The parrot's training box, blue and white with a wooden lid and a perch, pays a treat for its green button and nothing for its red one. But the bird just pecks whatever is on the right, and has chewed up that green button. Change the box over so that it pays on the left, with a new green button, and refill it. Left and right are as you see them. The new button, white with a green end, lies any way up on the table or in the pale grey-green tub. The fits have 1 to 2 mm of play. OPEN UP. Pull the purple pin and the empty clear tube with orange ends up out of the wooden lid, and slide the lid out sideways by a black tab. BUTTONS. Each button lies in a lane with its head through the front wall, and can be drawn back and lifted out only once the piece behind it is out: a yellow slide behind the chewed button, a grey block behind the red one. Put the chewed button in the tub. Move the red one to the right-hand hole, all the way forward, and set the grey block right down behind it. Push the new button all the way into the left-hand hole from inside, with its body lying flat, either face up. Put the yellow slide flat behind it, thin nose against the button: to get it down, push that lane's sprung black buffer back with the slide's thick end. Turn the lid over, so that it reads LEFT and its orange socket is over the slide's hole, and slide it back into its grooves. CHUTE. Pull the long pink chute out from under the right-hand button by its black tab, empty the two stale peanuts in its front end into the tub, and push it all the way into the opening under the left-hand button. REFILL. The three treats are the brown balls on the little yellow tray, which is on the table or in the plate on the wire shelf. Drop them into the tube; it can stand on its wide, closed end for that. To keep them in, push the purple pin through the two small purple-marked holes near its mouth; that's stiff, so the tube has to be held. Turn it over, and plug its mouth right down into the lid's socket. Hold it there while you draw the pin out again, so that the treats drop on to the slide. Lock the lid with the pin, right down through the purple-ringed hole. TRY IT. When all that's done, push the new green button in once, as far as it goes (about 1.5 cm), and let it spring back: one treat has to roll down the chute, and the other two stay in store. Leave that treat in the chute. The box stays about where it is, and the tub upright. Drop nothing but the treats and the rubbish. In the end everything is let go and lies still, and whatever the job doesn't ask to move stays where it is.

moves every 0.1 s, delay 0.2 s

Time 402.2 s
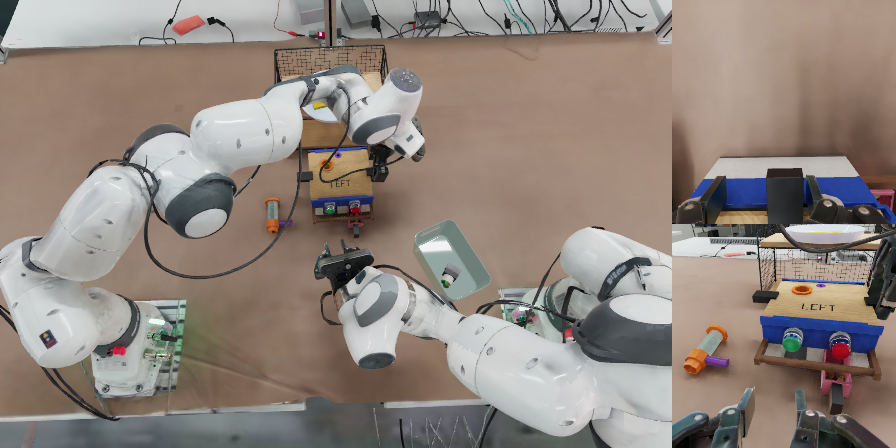C566 R498741343481550585597500523035e589627255 L525745400490599501507502400063e435647337

L491514490497500502500
L492514490497500502500
L493514491497499502500
L494514492498499502500
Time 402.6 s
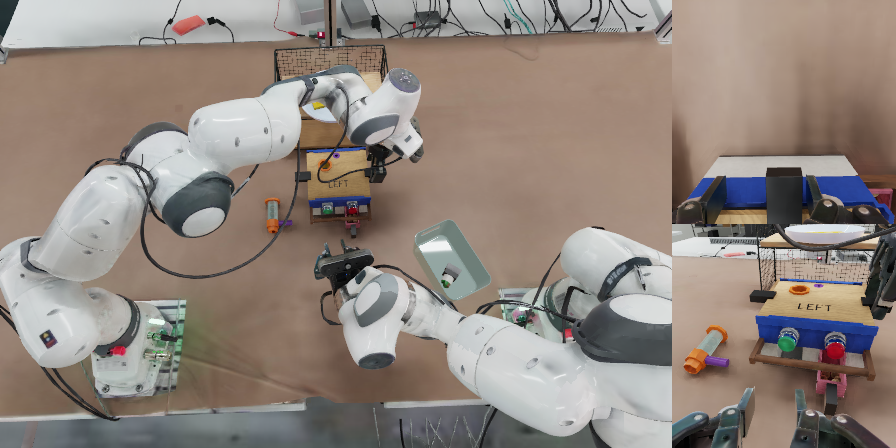C566 R498741343481550585597500523035e589627255 L523745399489599501506502400063e434646336

L497511494
L499506497
L501503498
L502502499
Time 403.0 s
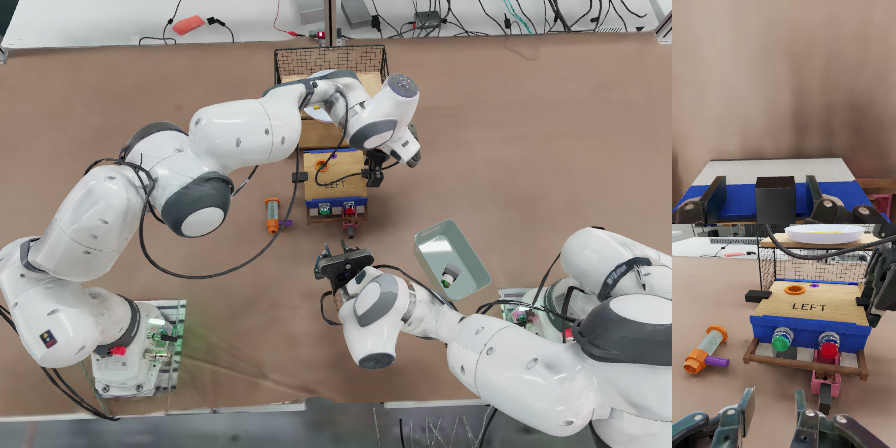C566 R498741343481550585597500523035e589627255 L521748397487599499506500400063e434646336

L503501500
L503501500
L503500500
L503500500
L503500500
L503500500
L503500500
L503500500
R512508502497505500508 L507498500
R524516504494511500508 L511496501
R533525508492514500510 L511496501
R537531511491516499500 L511496501
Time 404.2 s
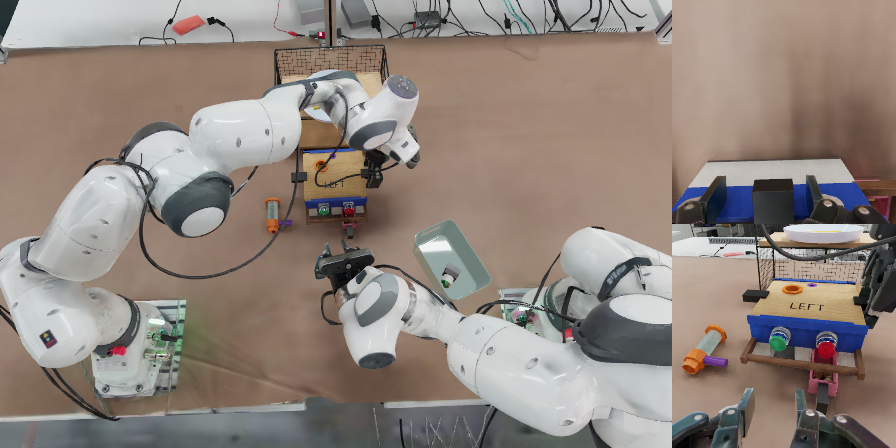C566 R499742344482550585598500521039e589627255 L521749397487599499506500400063e434646336

R528532519492512498500 L515494501
R518532526494508499500 L519492501
R508523520496504500500 L521478502
R501516512497502500500 L522464503
